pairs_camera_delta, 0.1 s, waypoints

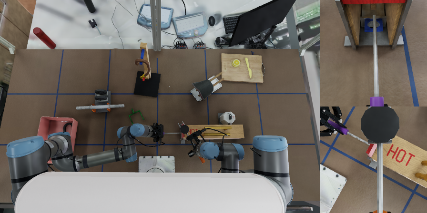R 215 255 1139, -2 20 98, 88 -47 11, 20. L 6 194 1388, 48 19 86, 1 98 -22, 20. Camera 1460, 0 -23 -97

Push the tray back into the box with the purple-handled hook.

R: position x=+0 y=+0 z=+1 rotation rx=-0.1 ry=+0.0 rz=-0.7 grip=-20 | L: position x=-30 y=-2 z=-10 rotation rx=-0.6 ry=-0.1 rz=+0.1 grip=-20
